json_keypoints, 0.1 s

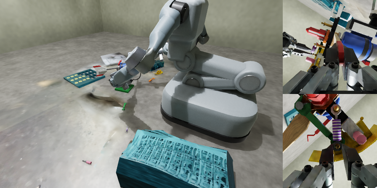R 415 -67 330, 87 43 -24, -18 73 66, 14. L 382 111 247, 30 -93 -22, 78 37 -50, 5. Camera -277 1069 770, 41 -73 -54, -87 -49 1
{"right": {"points": [310.2, -118.7, 358.5, 417.8, -79.8, 318.6, 411.9, -55.2, 340.9]}, "left": {"points": [346.1, 222.9, 273.2, 391.8, 116.1, 240.5, 372.3, 106.9, 253.0]}}

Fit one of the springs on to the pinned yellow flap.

{"right": {"points": [310.5, -119.5, 361.5, 417.4, -76.3, 326.8, 413.9, -61.7, 340.0]}, "left": {"points": [345.8, 222.8, 273.3, 389.6, 115.2, 241.7, 374.0, 107.7, 251.7]}}
